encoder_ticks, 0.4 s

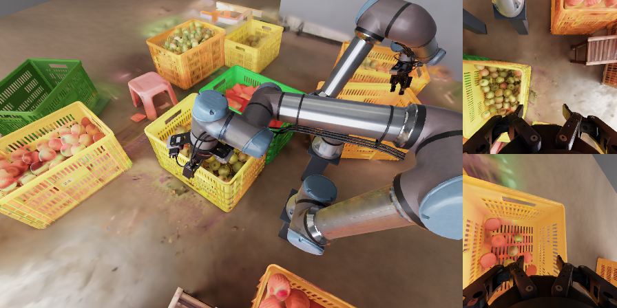R joints -29 -67 96 -110 -113 -142, -246 -713 423, -26 32 -91, -38 83 40, 75. L joints 95 -110 118 -113 -91 5, 398 361 591, 26 0 -97, 0 100 0, 87. Camera 106 658 1191, 29 -53 -80, -88 -48 0
1723,1290,3137,801,761,433,75,3125,800,3389,764,1014,2106,87

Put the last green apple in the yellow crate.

done
